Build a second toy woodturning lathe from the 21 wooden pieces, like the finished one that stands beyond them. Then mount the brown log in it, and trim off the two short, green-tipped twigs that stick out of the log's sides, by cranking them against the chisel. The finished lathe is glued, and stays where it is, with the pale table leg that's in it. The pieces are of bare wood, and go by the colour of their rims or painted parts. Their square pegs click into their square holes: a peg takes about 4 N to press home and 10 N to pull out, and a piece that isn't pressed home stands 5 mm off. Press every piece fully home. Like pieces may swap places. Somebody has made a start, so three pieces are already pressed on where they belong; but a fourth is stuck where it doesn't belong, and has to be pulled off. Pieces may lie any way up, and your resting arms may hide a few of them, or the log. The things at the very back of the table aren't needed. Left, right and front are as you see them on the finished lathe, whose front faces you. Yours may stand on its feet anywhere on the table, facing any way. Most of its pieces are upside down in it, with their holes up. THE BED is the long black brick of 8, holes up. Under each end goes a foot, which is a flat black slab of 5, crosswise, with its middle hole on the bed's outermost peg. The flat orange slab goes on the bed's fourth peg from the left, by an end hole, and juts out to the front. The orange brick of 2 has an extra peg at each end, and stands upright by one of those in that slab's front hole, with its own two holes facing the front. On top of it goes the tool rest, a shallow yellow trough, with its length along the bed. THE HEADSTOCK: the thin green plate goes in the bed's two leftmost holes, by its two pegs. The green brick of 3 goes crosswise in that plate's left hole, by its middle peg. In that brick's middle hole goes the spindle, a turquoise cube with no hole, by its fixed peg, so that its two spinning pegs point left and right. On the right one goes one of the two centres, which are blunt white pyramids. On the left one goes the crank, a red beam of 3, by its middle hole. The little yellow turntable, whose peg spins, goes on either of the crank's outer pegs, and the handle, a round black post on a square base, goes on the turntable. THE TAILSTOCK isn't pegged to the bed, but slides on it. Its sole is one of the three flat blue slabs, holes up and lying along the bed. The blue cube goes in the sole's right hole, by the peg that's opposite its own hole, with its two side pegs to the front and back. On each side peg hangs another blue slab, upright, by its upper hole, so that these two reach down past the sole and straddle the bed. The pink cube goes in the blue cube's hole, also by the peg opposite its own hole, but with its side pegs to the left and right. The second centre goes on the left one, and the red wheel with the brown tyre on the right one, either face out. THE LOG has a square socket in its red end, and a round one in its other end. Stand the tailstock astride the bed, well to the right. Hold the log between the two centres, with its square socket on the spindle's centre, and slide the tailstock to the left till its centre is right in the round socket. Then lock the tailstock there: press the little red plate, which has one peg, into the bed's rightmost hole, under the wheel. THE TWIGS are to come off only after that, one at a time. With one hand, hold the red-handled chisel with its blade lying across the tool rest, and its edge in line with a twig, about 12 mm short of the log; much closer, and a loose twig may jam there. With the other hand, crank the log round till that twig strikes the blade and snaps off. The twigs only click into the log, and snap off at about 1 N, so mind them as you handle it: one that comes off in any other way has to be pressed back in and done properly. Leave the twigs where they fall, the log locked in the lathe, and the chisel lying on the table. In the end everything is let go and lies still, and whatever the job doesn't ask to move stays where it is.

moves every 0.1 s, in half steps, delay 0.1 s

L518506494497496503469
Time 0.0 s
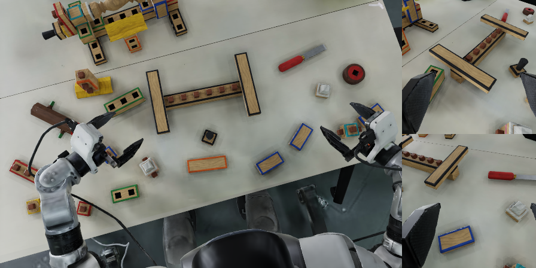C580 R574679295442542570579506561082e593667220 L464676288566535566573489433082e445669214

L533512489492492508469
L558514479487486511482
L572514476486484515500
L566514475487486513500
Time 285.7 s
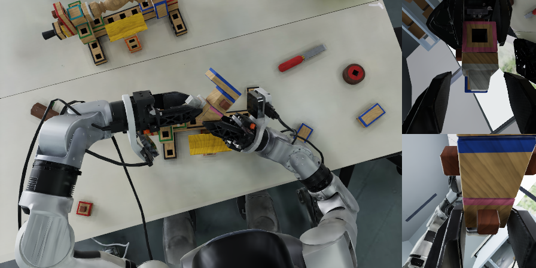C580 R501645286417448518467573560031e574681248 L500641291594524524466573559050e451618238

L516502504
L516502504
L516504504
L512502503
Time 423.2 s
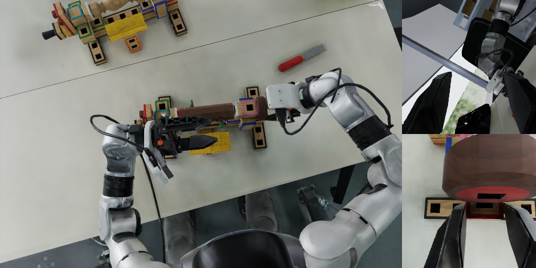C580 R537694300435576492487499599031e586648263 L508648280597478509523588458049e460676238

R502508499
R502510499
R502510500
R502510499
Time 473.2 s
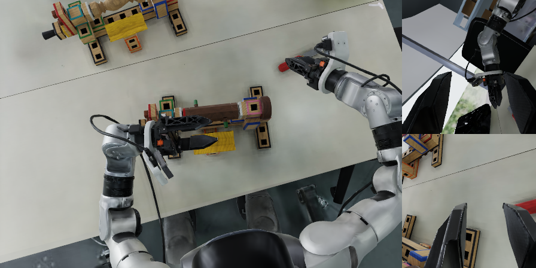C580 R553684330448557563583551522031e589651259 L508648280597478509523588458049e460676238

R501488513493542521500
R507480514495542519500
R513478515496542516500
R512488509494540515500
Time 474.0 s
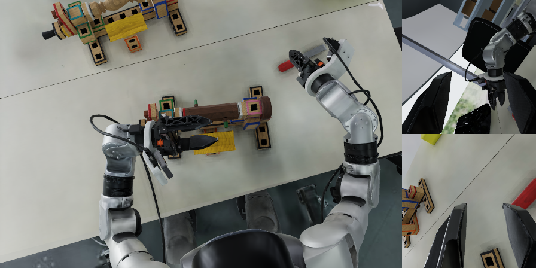C580 R556685333474558577569567473031e579672255 L508648280597478509523588458049e460676238

R511510498493540513500e450544496
R512516495491540512500e442544494
R520516494491542510500
R523516491494542509500
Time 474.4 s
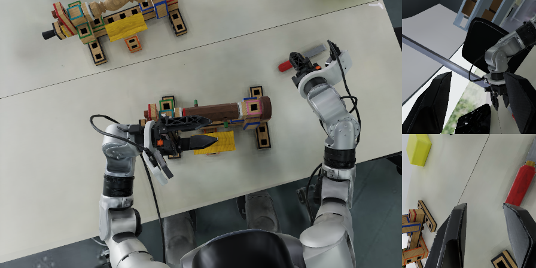C580 R558689332488562578552571452031e571679254 L508648280597478509523588458049e460676238

R515524487493540511500
R509516490497526505500
R505514497498514500500
R500516500500506498500e479510495
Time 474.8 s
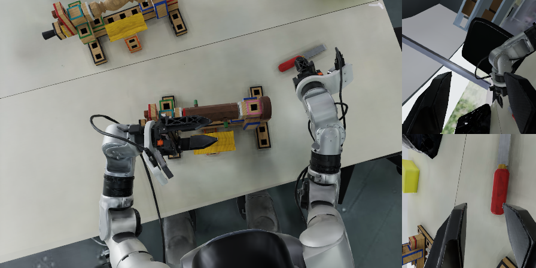C580 R561693330500564577537571441031e566683252 L508648280597478509523588458049e460676238

R494524499500504500500e477510494
R494520499
R496512501501500496500
R492514500500500498500
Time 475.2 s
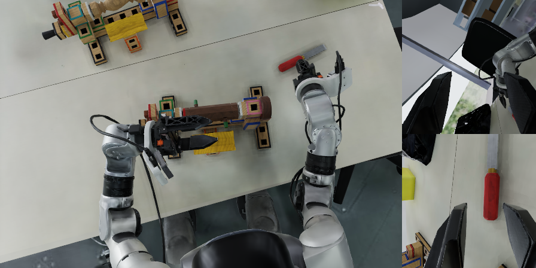C580 R562697330502565576534571438031e564684251 L508648280597478509523588458049e460676238

R489514502500500498500
R489514502500500498500
R488510499
R486504499
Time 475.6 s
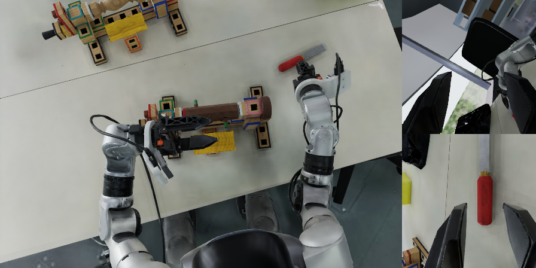C580 R563700330504566575531571437031e563684251 L508648280597478509523588458049e460676238

R485498501
R484498500500494498500
R484498500500494498500
R484496500503494497500
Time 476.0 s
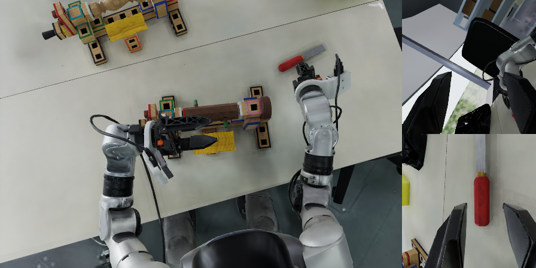C580 R563700330504566575531571436031e563684251 L508648280597478509523588458049e460676238

R485496501
R491496502
hold
hold
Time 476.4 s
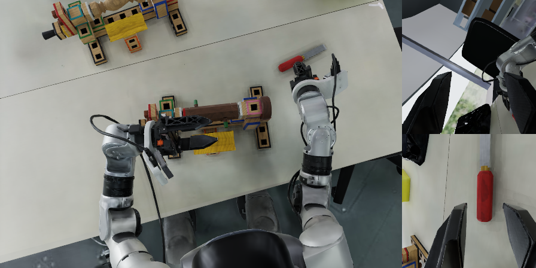C580 R562700330503565576533571438031e563684251 L508648280597478509523588458049e460676238

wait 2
R501508506
R501518513
R500528516
R502528519498502500500
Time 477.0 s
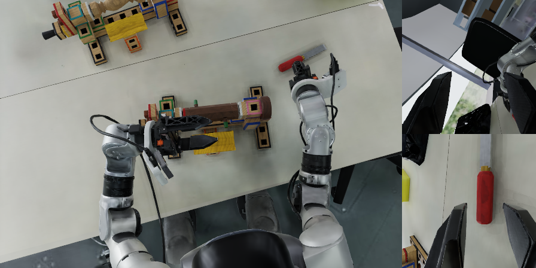C580 R561702332503565576534571438031e563684251 L508648280597478509523588458049e460676238

R502524519
R502518517
R503514515
R503512515
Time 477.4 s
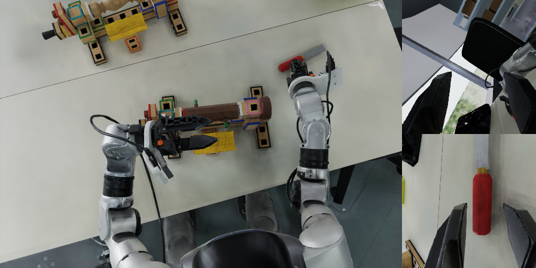C580 R561706335503565576533571437031e562683253 L508648280597478509523588458049e460676238

R502508511
R502506509
R504504509
R502506509
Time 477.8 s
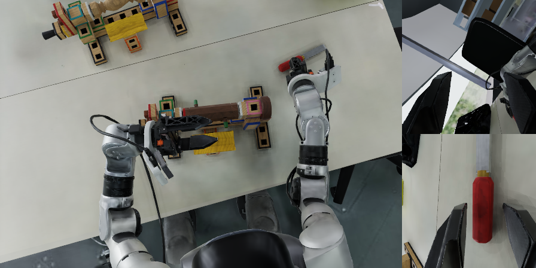C580 R561707336504565576533571438031e562682254 L508648280597478509523588458049e460676238

R503508505
R503510505496500499495
R502512507496500499495
R501512504496500499472
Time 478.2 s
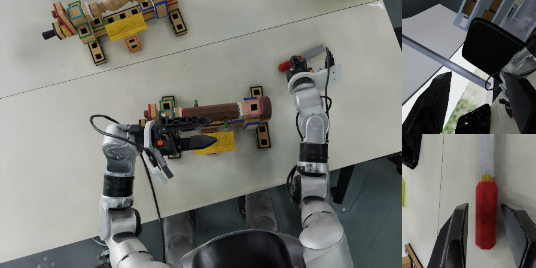C580 R562707338504565576533571438027e562682255 L508648280597478509523588458049e460676238

R500510500498500500474
R500506498498500500482
R500504498498500500482
R500506498498500501482
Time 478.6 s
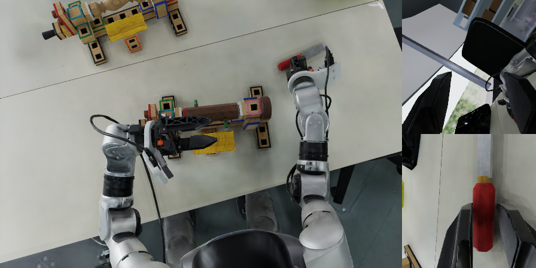C580 R562708338504565576533571438020e562681256 L508648280597478509523588458049e460676238

R500506498
R500504498
R500504498
R500504498
R500504498
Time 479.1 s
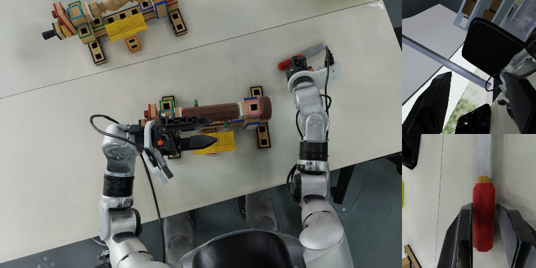C580 R562708338503565576533571438020e562682255 L508648280597478509523588458049e460676238

R500504498
R500504498
R500504498
R499502479
R498500458498498500490
R497498446
R495498445498496500490
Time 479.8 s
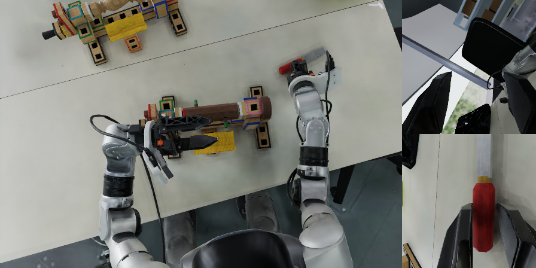C580 R562708334504565576534571438020e562683252 L508648280597478509523588458049e460676238

R492496447500494502490
R492496447
R490496446
R492496447500496502490
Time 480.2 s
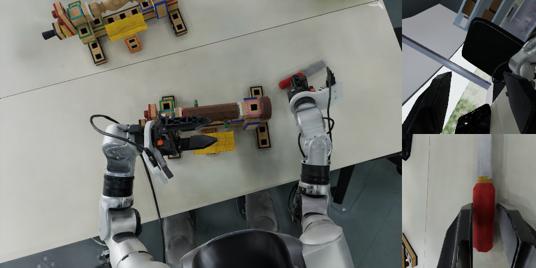C580 R562708325503565576535570438020e563687244 L508648280597478509523588458049e460676238

R492496447
R492496447500494502490
R492496449
R490496448
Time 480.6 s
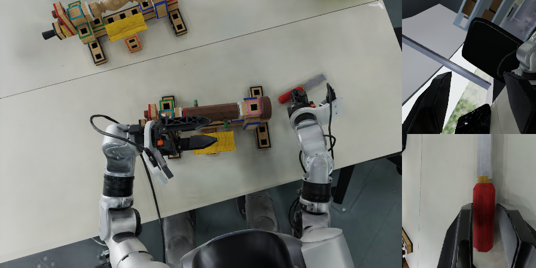C580 R561708315501566575536570438020e564689235 L508648280597478509523588458049e460676238

R492496447501496502490
R492496447
R492496447501494502490
R491494451
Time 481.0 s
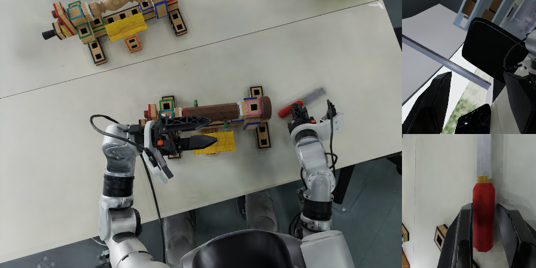C580 R561708306500566575537570439020e564689226 L508648280597478509523588458049e460676238

R492494465
R492494471
R494496474501496502490
R494496472
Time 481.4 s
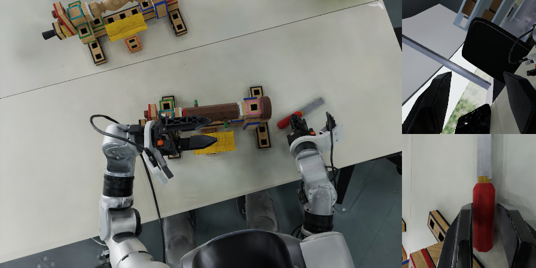C580 R560708299498566575538570439020e564688219 L508648280597478509523588458049e460676238

R495496476
R496496483
R495496485
R495498485
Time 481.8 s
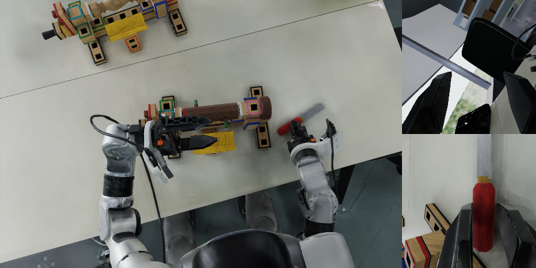C580 R560708296498566575539570440020e564688216 L508648280597478509523588458049e460676238

R496498483
R496498483
R497498487
R500498492
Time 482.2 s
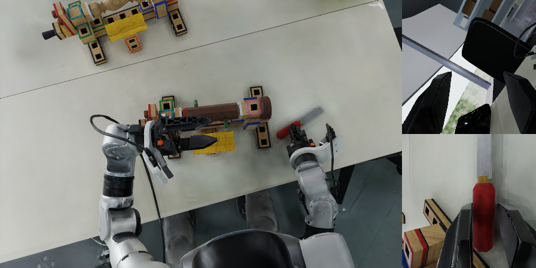C580 R559708294497566575538570440020e563687214 L508648280597478509523588458049e460676238

R501498496
hold
R499500496
R499498496
hold
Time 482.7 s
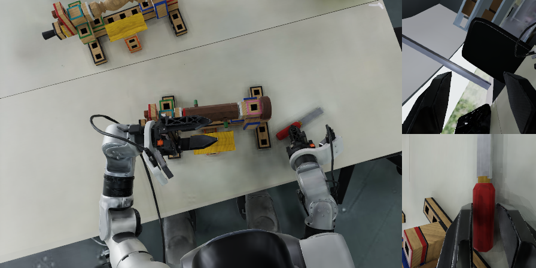C580 R559708293496566575538571440020e563687213 L508648280597478509523588458049e460676238

hold
hold
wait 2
R502500500500498500514
R502500500500498500512
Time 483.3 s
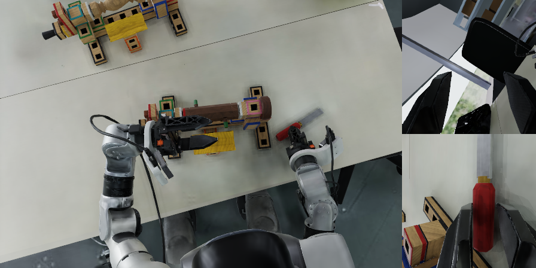C580 R559708293496566575538570440021e563687212 L508648280597478509523588458049e460676238

R502500500500500500509
R502504499
R502504499
R502504499
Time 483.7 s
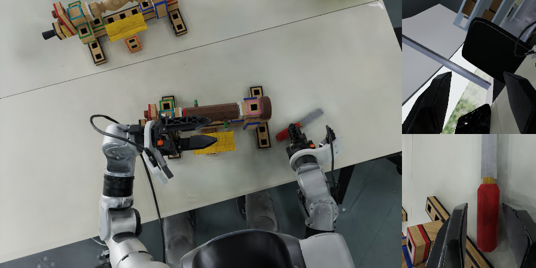C580 R559707293496565576539571441030e563687212 L508648280597478509523588458049e460676238

R501498494
R501492488
R501470471500498498500
R498448458502494499500
